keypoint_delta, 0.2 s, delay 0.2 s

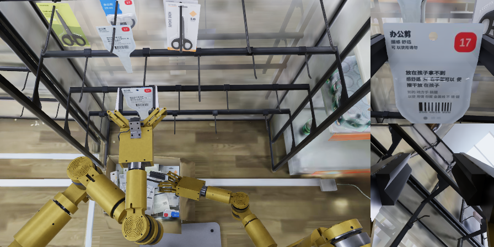R -161 1309 251, -94 20 27, -33 -71 -63, 44. L -142 814 406, -5 11 99, 100 0 5, 83. Camera 1909, -1 94 35, 100 1 0

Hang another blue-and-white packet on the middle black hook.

R500500500502503503499497497 L476386504486510498513509499
